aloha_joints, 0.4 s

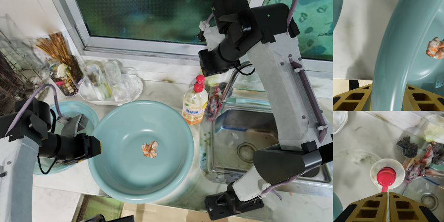R joints 6 95 120 -86 0 0, 354 -191 325, 48 5 -88, 11 -99 0, 0. L joints 9 74 72 -85 26 9, 213 193 199, 12 -41 -90, -3 -91 41, 25. Camera -12 18 713, 53 -11 -84, -21 -98 0
[0.162, 1.283, 1.257, -1.492, 0.450, 0.158, 0.27, 0.108, 1.656, 2.087, -1.502, 0.003, 0.002, 0.00]

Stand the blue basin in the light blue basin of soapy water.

[0.253, 1.288, 1.288, -1.525, 0.445, 0.127, 0.00, 0.108, 1.654, 2.087, -1.501, 0.003, 0.002, 0.00]
